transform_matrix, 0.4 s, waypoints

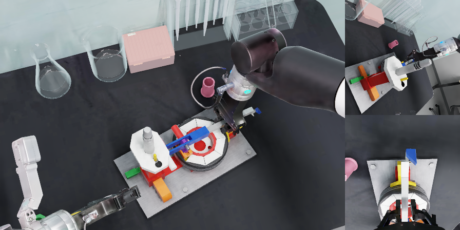R 517 -124 94, -5 17 -98, -96 -30 0, 19. L 372 104 209, 39 -76 -52, -20 -62 76, 19. Camera 93 86 1089, 42 -10 -90, -23 -97 0
right matrix: 0.290 -0.955 -0.053 0.517 -0.941 -0.295 0.167 -0.124 -0.175 0.001 -0.985 0.094; gripper: 0.019
left matrix: 0.898 -0.205 0.389 0.372 0.187 -0.623 -0.760 0.104 0.398 0.755 -0.521 0.209; gripper: 0.019

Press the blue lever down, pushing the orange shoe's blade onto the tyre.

right matrix: 0.291 -0.956 -0.048 0.519 -0.940 -0.294 0.170 -0.127 -0.177 -0.004 -0.984 0.114; gripper: 0.017
left matrix: 0.903 -0.197 0.383 0.360 0.189 -0.617 -0.764 0.104 0.386 0.762 -0.520 0.195; gripper: 0.018
